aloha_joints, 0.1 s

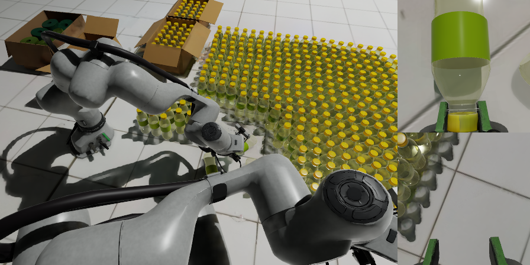R joints -27 -66 -15 -161 -17 124 5, 250 -628 384, 38 -28 -88, -56 -83 2, 52. L joints -84 41 27 -108 13 158 -70, 399 -189 43, 43 -4 -90, -9 -100 0, 30. Camera -87 -467 953, 41 43 -81, 72 -69 0
[-1.467, 0.712, 0.472, -1.879, 0.225, 2.763, -1.214, 0.33, -0.471, -1.145, -0.268, -2.810, -0.291, 2.165, 0.082, 0.57]

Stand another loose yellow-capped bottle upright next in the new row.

[-1.178, 0.564, 0.232, -1.802, 0.058, 2.506, -0.810, 0.00, -0.471, -1.145, -0.268, -2.810, -0.291, 2.165, 0.082, 0.57]
